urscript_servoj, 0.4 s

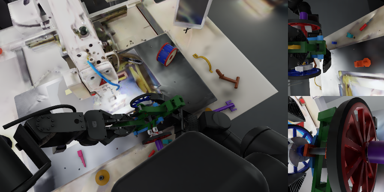R joints 30 -23 2 -121 57 -41 -26, 315 -68 253, 60 63 49, -9 -55 83, 99. L joints -90 60 -69 -142 -97 -53 29, 256 -1 271, -12 -71 -70, 99 -17 0, 16. Camera 137 14 757, 35 -19 -92, -47 -88 0
servoj([0.5317, -0.3949, 0.0416, -2.1074, 1.0030, -0.7184, -0.4459]) # right
rq_move(21) # right
servoj([-1.5765, 1.0443, -1.1989, -2.4796, -1.6985, -0.9216, 0.5068]) # left
rq_move(217) # left

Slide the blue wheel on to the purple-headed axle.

servoj([0.5597, -0.3896, 0.0399, -2.1235, 1.0191, -0.7203, -0.4590]) # right
rq_move(118) # right
rq_move(255) # left
